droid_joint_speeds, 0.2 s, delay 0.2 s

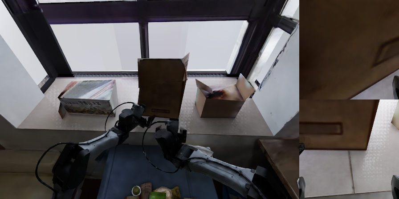R joints 51 117 91 -8 51 27, 438 -67 78, 93 -8 -35, -9 -100 1, 98. L joints -29 132 96 21 7 2, 572 63 38, 78 -57 -25, -59 -81 0, 98. Camera -6 2 717, 71 5 -70, 4 -100 -4

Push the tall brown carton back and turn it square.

[0.00, 0.00, 0.00, 0.00, 0.00, 0.00, 0.00, 0.11, -0.36, -0.55, 0.18, 0.11, 0.03, 0.00]
